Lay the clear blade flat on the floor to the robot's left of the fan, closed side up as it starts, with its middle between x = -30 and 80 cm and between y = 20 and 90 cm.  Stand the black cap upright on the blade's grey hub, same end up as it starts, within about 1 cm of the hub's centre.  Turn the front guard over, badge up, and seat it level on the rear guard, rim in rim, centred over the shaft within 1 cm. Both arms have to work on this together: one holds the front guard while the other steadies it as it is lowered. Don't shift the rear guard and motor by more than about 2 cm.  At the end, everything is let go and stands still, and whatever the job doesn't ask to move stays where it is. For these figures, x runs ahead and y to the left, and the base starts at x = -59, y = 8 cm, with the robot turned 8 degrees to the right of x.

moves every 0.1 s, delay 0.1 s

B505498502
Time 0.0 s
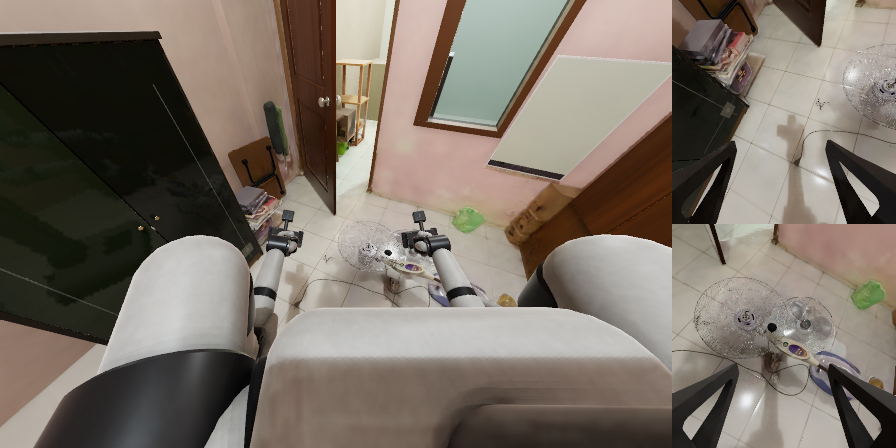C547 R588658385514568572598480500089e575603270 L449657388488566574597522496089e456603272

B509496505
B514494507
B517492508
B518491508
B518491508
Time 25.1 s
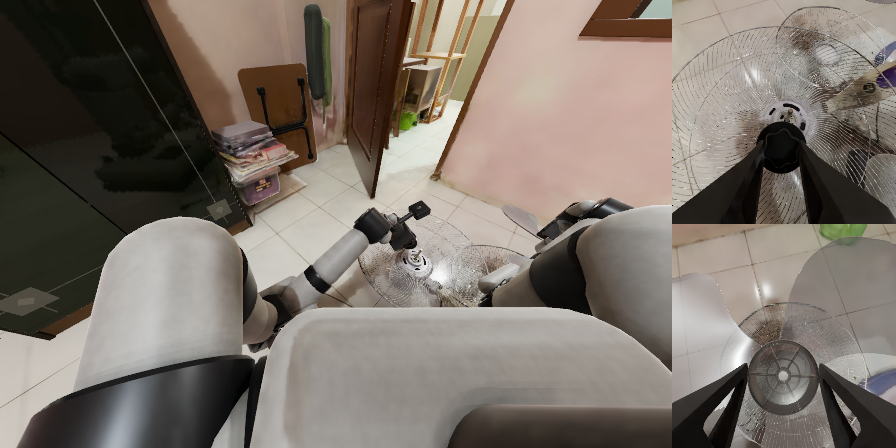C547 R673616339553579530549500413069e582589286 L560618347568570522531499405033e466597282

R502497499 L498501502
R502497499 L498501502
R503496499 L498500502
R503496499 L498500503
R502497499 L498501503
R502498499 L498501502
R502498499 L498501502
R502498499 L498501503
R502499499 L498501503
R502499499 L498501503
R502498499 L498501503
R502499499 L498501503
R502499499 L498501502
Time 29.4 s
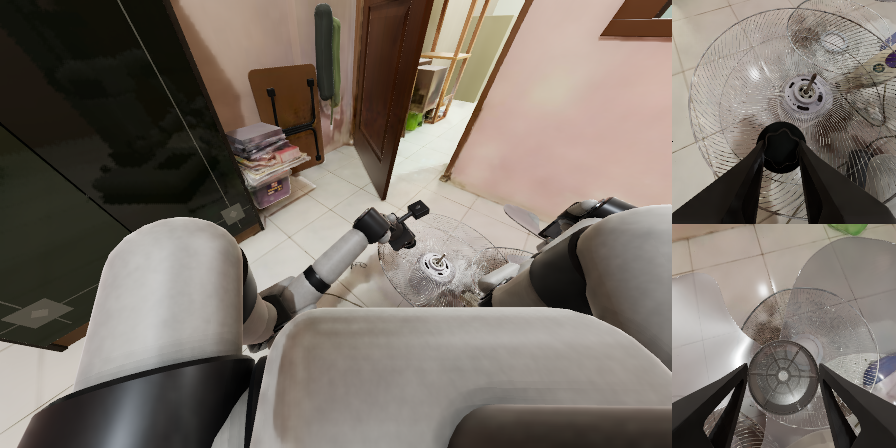C547 R674615338554579530549500413069e582589286 L560618348568570522532499405033e466597282

B504520498
B504520498
B504520497
B504519497
B504519497
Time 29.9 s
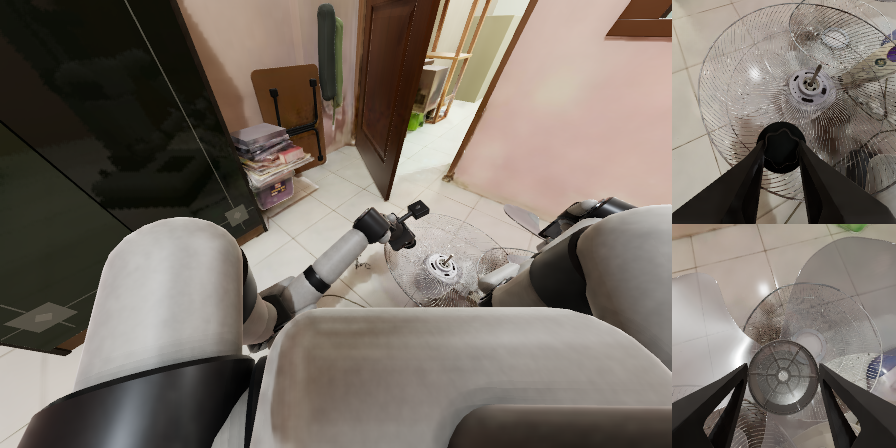C547 R674615338554579530549500413069e582589286 L560618348568570522532499405033e466597282

B504519498
B504519498
B504519498
B504519497
B504519497
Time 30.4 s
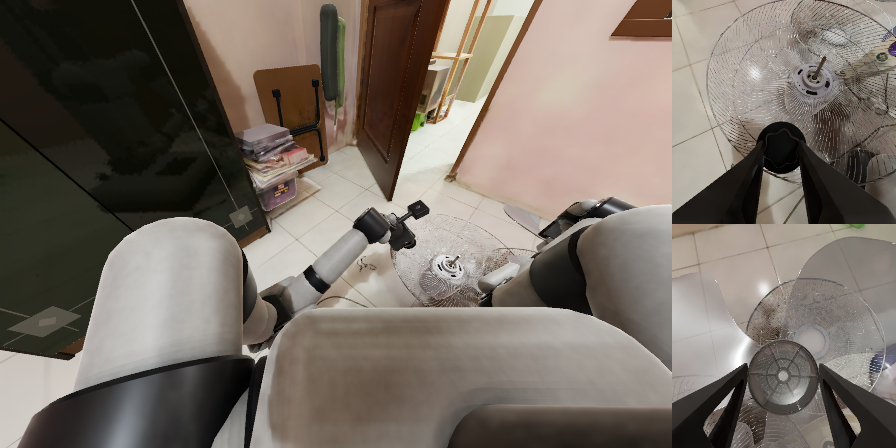C547 R674615338554579530549500413069e582589286 L560618348568570522532499405033e466597282

B504519497
B504519498
B504520498
B504520498
B504520498
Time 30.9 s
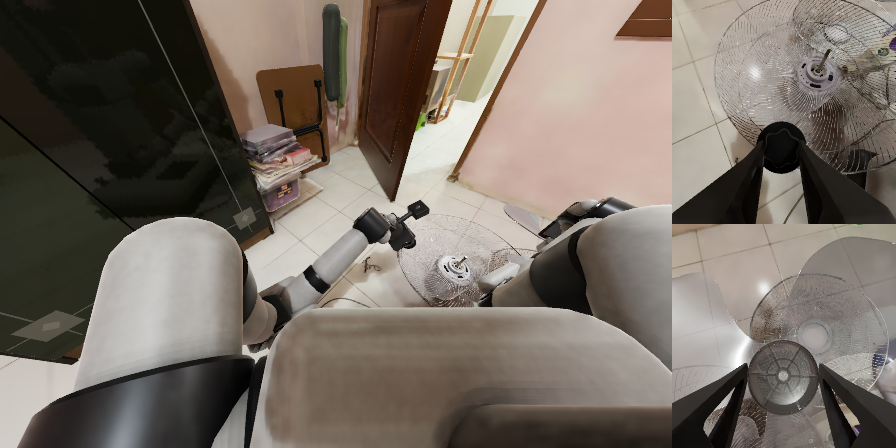C547 R674615338554579530549500413069e582589286 L560618348568570522532499405033e466597282

B504519497
B504519497
B504519497
B504519498
B504519498
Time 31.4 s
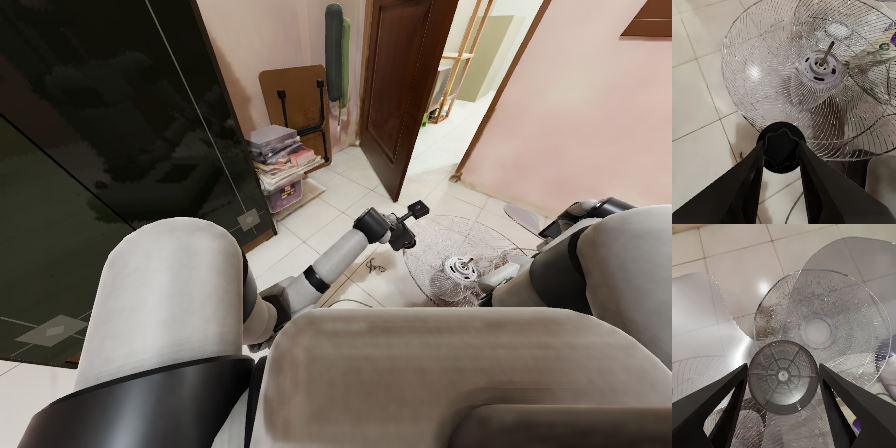C547 R674615338554579530549500413069e582589286 L560618348568570522532499405033e466597282

B504519498
B504519497
B504519497
B504519497
B504520498
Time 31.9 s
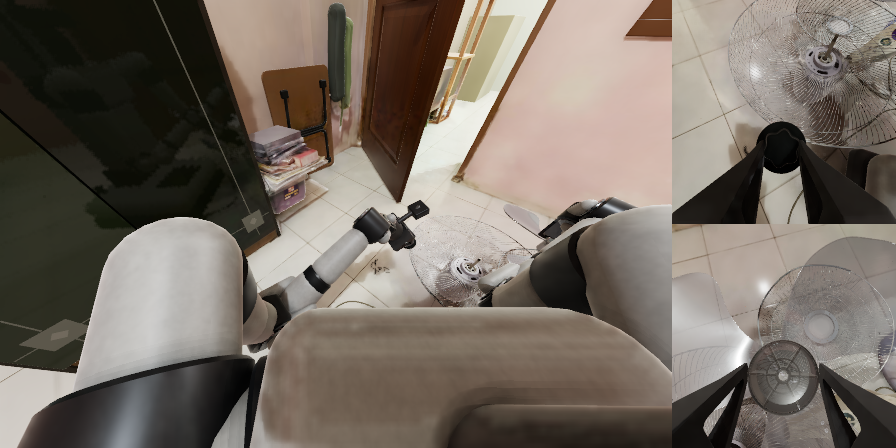C547 R674615338554579530549500413069e582589286 L560618348568570522532499405033e466597282

B504520498
B504520498
B504519497
B504519497
B504519497
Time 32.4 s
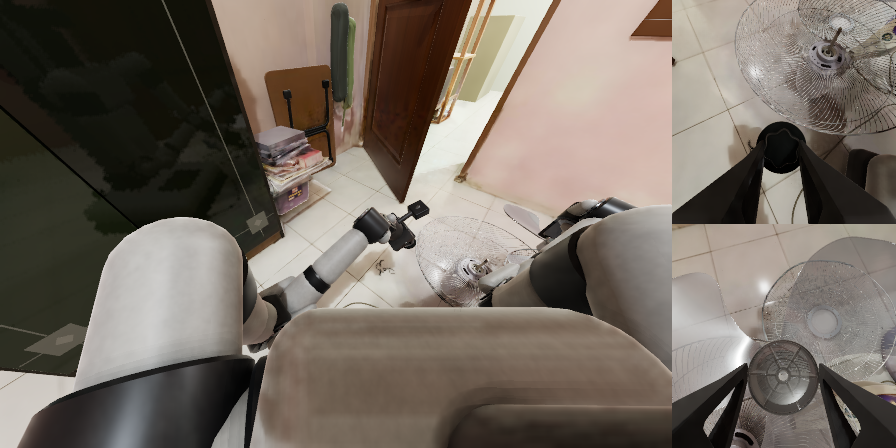C547 R674615338554579530549500413069e582589286 L560618348568570522532499405033e466597282

B504519498
B504519498
B504519498
B503519497
B503519497
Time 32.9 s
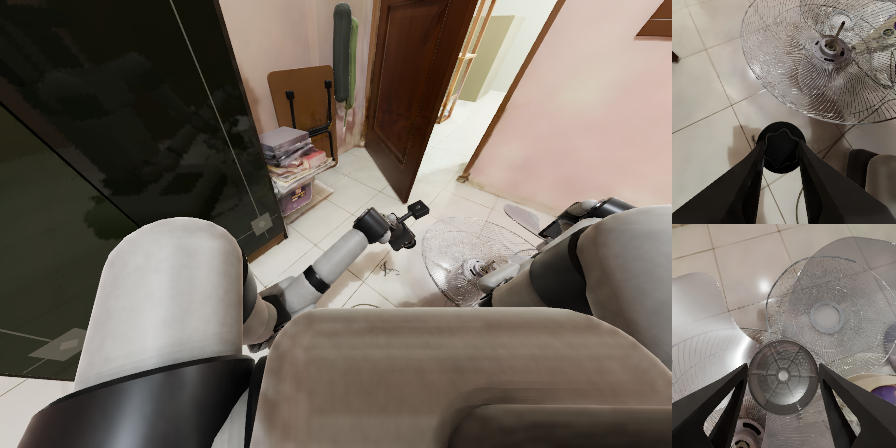C547 R674615338554579530549500413069e582589286 L560618348568570522532499405033e466597282

B504519497
B504520498
B504520498
B504520498
B504519497
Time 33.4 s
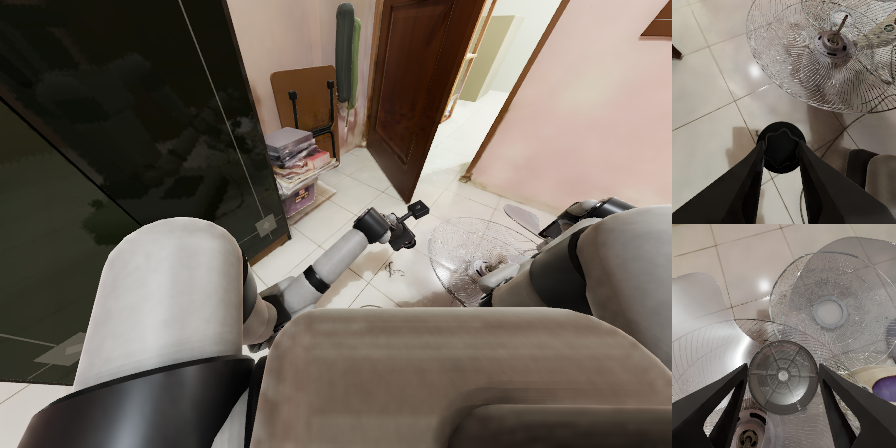C547 R674615338554579530549500413069e582589286 L560618348568570522532499405033e466597282

B504519497
B503514498
B501509499
B500505499
hold
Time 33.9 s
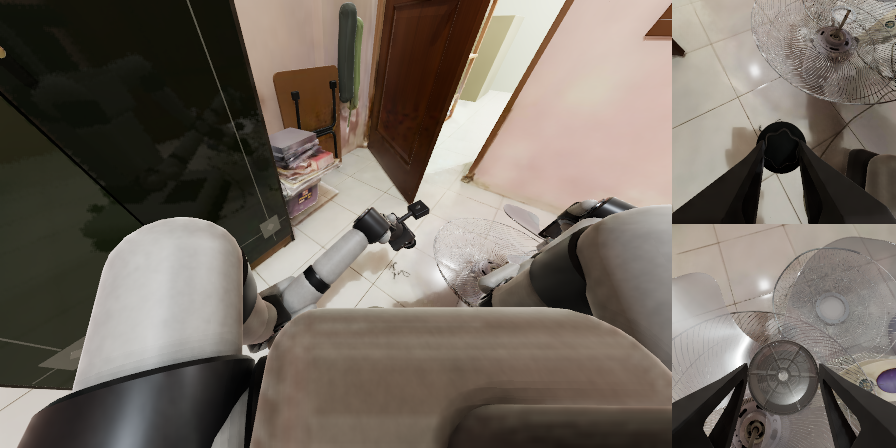C547 R674615338554579530549500413069e582590285 L560618348568570522532499405033e466597282

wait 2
R485501504500495500490 L487501504500498500490
R470500507500491500490 L475501507500496500490
R473503507499492500490 L477503505500497500490
R470511505499492502490 L478505502499497500490
R466508506499491502490 L473503503499496500490
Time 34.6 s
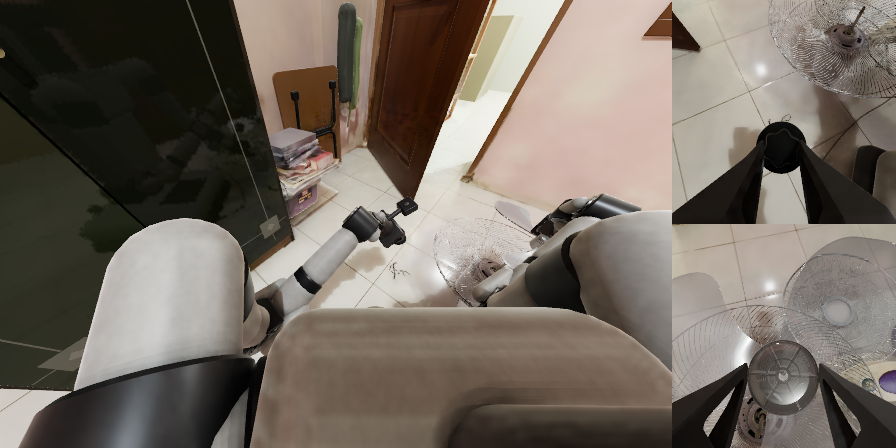C547 R665613340552578535557499418069e579593282 L551617351567569527537501407033e461598280

R460505509500489501490 L466502507499495500490
R472507506500493501490 L478504502
R473506505500493501490 L478505501498498500490
R467507505499491501490 L474503502499497499490
R459506509500489502490 L466503506499496500490
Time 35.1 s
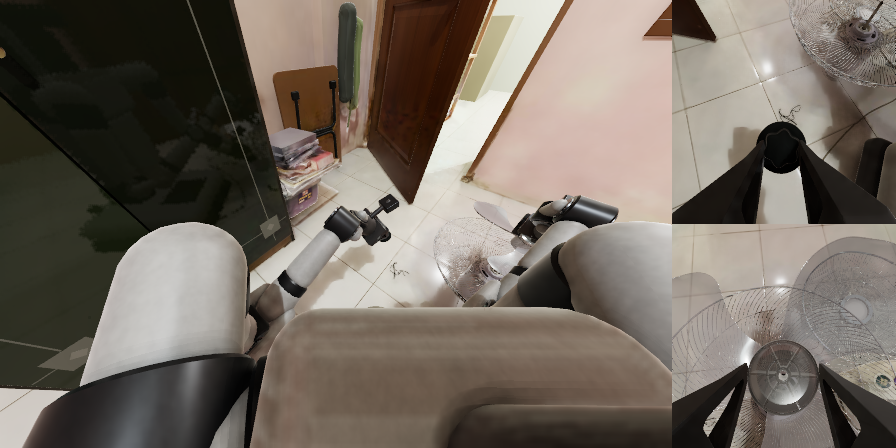C547 R650613345547578542569498427069e575599277 L537616356564569534545502411033e455598276

R472507506500493502490 L479504501
R475506502498494500490 L480502502499498499490
R470505503498492500490 L475501504499497499490
R462504507499489500490 L467503506499496500490e482498491
R478504501499494499490 L480504501e485497494
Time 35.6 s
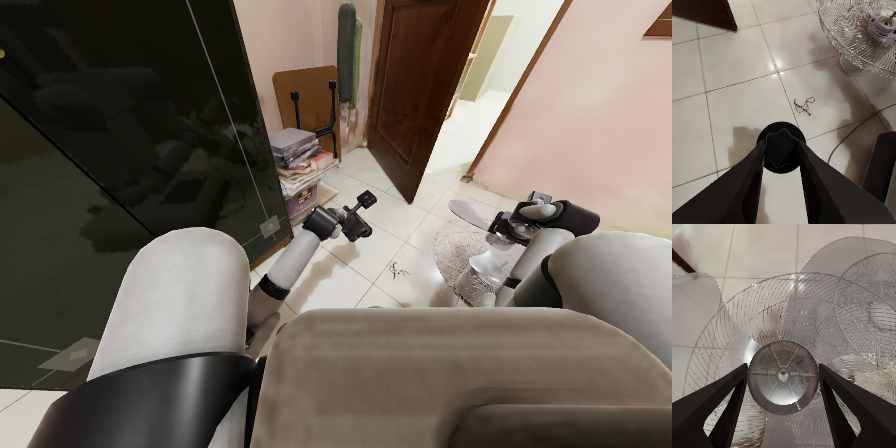C547 R633614350537578550580501440069e574602270 L523617359562569537551500414033e449598272

R476504502499493500490 L479502502500498499490
R469504504498492500490 L473501506501496499490
R461503507499489500490 L466501507500495500490
R476500503499494500490 L479500502
R476501503499494500490 L481498502499498499490
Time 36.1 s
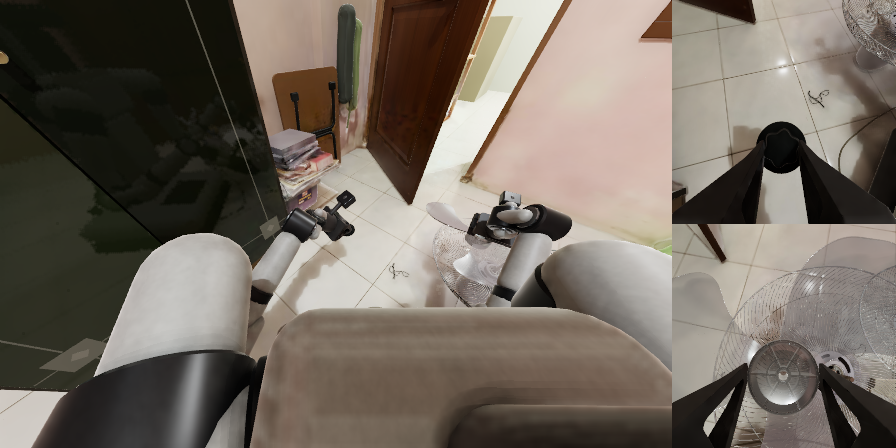C547 R620616353531578555587500451069e572605266 L509619363559569543557502418033e444598268

R468502505499492501490 L476499503499497499490
R461502506499490501490 L468500506499496499490e487490492
R476500503499494500490 L480501501e488491495
R476500503499493500490 L478500504500498500490
R470501504499492500490 L472500507500496500490
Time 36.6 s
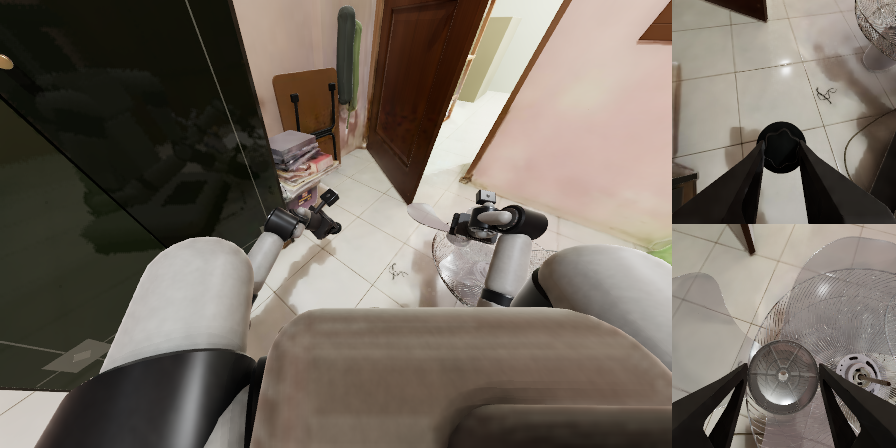C547 R606617356522578559593501464069e571606264 L498618366558567546561501421033e440597265

R463502506498490500490 L466502507499495500490
R476501503498494499490 L480503502
R478500503499494499490 L480502502498498499490
R474500504499493499490 L475499505499497499490
R464501506499490500490 L467502507499495500490
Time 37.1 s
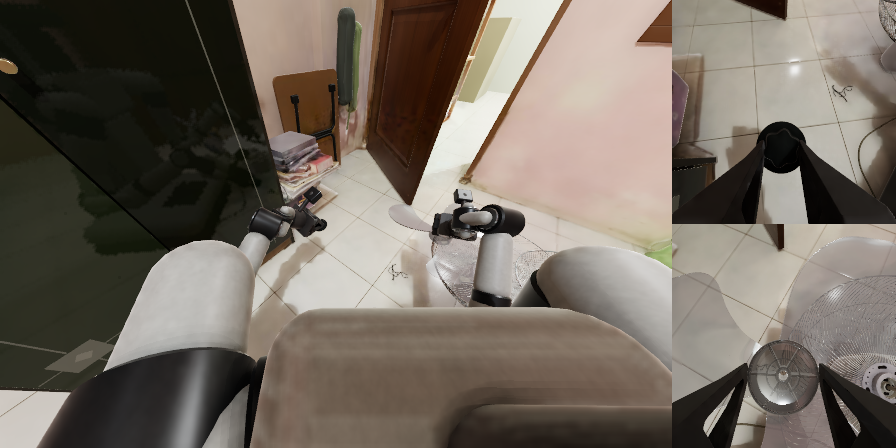C547 R588619360511579561598502480069e570607263 L483619371553567551568502427033e438597263

R478500504499494499490 L480503502
R479501504499494498490 L481502502499498499490e491495498
R473500506500493498490 L475501504499497498490e490494499
R465499508500490499490 L465501508500495500490
R480498506500494499490 L476501506500497500490
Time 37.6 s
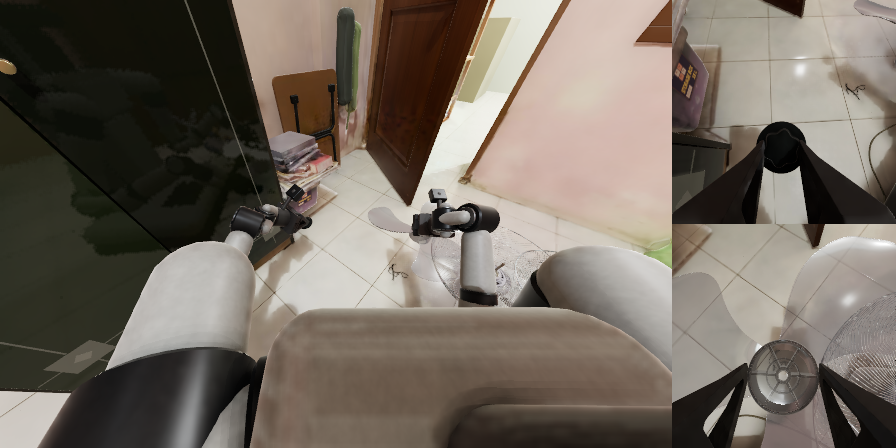C547 R572619363502579561600502495069e569606264 L469619374550567555573501432033e435595262

R480498507500494499490 L485501503499498499490
R472499508500493499490 L484500503
R463499509500490499490e493498509 L479500505500498499490
R479498507501494499490 L487501502
R476501507501494501490 L496500500
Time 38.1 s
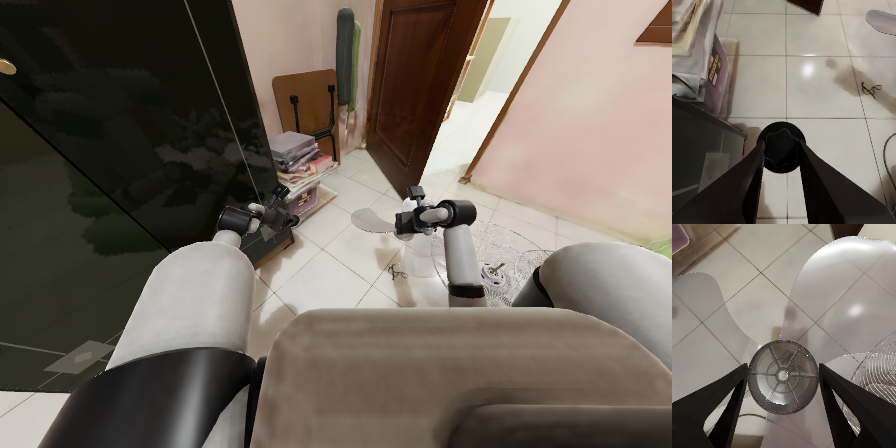C547 R560620366495579561600500508069e569605267 L460620376547567557576502435033e434595262

R470505507500493500490 L502500499
R462506509500491500490
R478502507500495499490 L502500499
R481506507501496499490e491500505 L502500498
R476513508501495499490e489501503 L502500499
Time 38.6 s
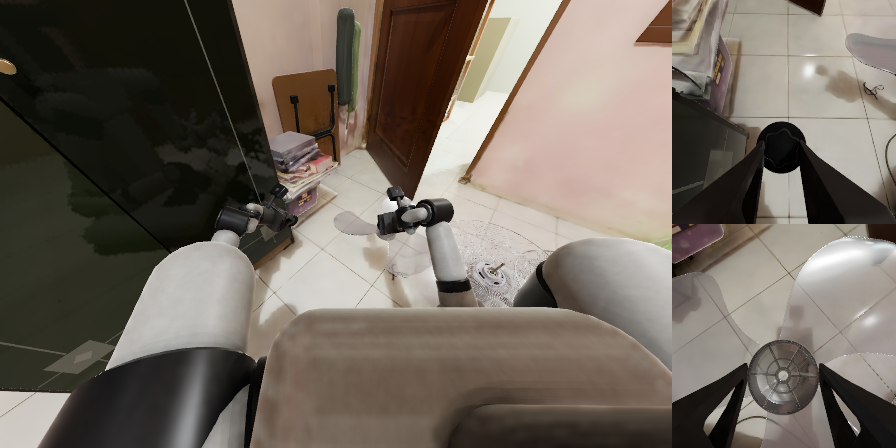C547 R548622369490579560598498518069e568604269 L460620376548567557576501435033e434595262

R464519507500493502490 L502500499
R476514504499496501490 L502500499
R483515506500497500490 L502500498
R480518508501497499490 L502500498
R473526506500496500490
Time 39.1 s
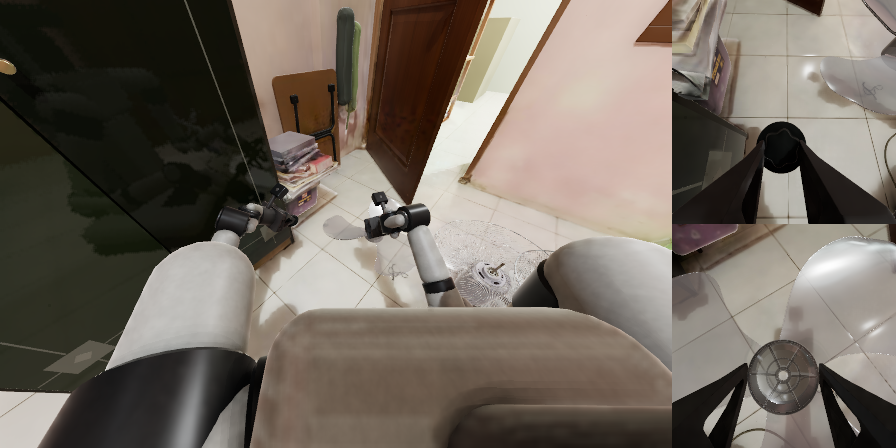C547 R535632372484579559596500527069e564604271 L460620376548567557576501435033e434595262

R482518504
R484516505501498500490e487502501 L501501499499500500490
R480519507501497500490e484501501 L501503499
R470527504499496501490 L502505498498499501490
R479522501 L500504498
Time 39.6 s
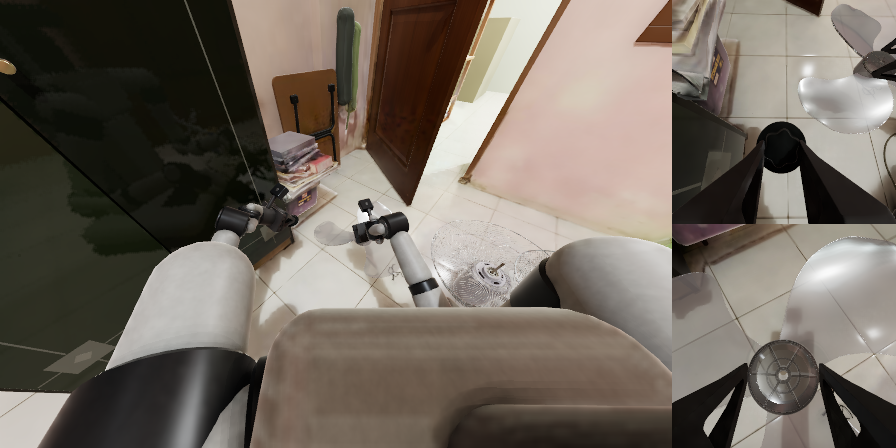C547 R525643375481579558595499533069e560604272 L461620376548567556576500435033e434595262

R482519503500498500490 L502506497
R479522506501498500490 L500508498499498502490
R473526505500497500490 L501510497499498502490
R481516504 L501508497
R482514506501497500490 L500509497498498502490e497498499
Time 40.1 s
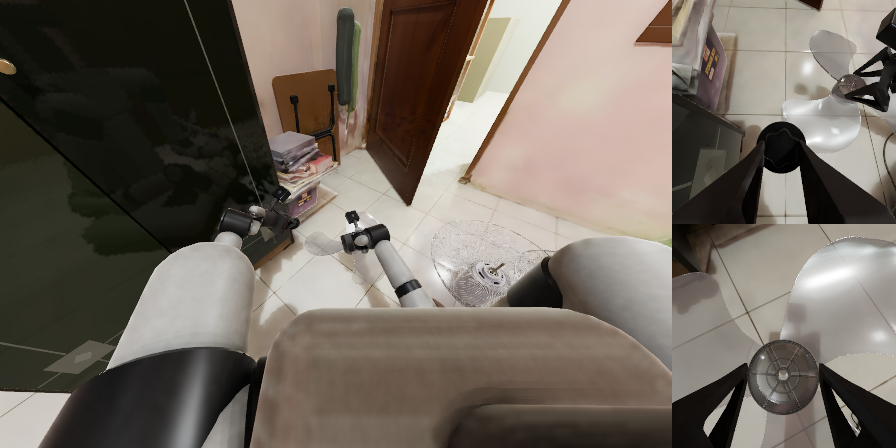C547 R516656375478581555593501536069e555603274 L461624375547568555576500435033e434595262

R478517509502497500490 L501511498498498502490e498498500
R472525506501496500490e481494511 L503512496497498502490
R479516503500497501490 L500509497498498502490
R483516505 L502510497498498502490
R485522508502498500490 L500513497499497502490
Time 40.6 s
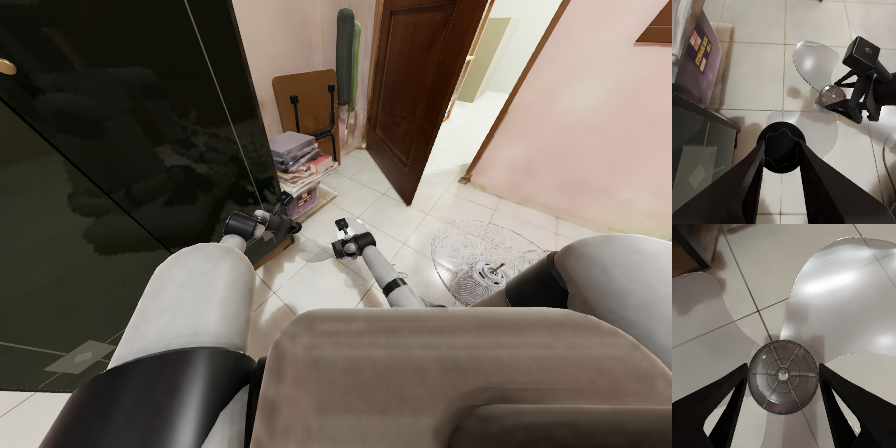C547 R507666378475579556592500540069e549601279 L463627374545571555577500437033e435595261

R484531505 L502516495498497502490
R489520502 L501512496498498502490
R493517503 L503513496498498502490
R496522507 L501516495497497503490
R497524503 L503518494497497502490
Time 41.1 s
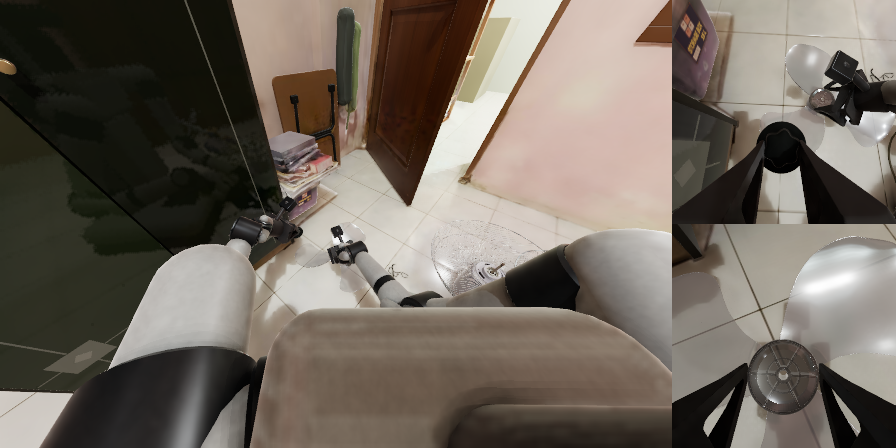C547 R504681380476579556591499541069e543596285 L464633372541574553579501438033e436596260

R495517499 L502517494497497502490
R491504504e489485516 L501514496498497502490
R493502503 L502511497498497502490
R493501499499499501520 L500507498
R493501496499499501519 L500504499
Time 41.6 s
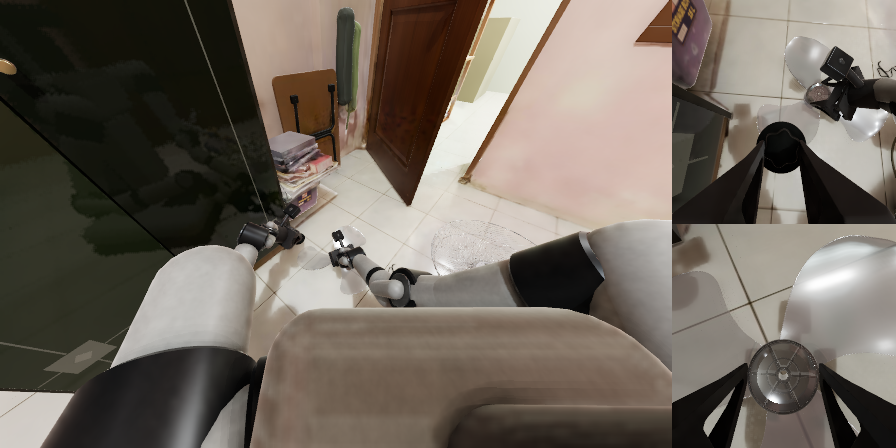C547 R504686381476579557591498541070e538590293 L465639370539576552580500440033e437597260

R496501497499499501518 L498502500
R496501496 L498501500
R496501496
R497501497
R499501497
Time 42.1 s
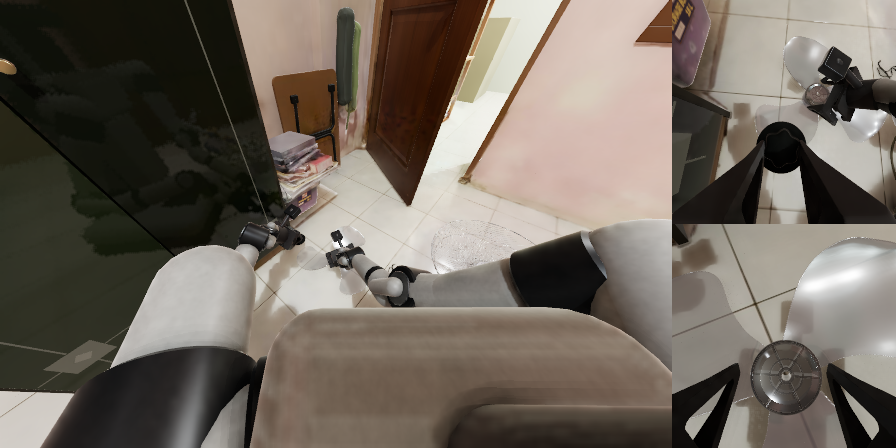C547 R503686380475579556591500542087e540591292 L465639370539576552580500441033e437597260

R499488494501498501500
R500476492503497501500
R517470489503499499500e549534461
R526474483502500499500e543533457
R525482478500502499500
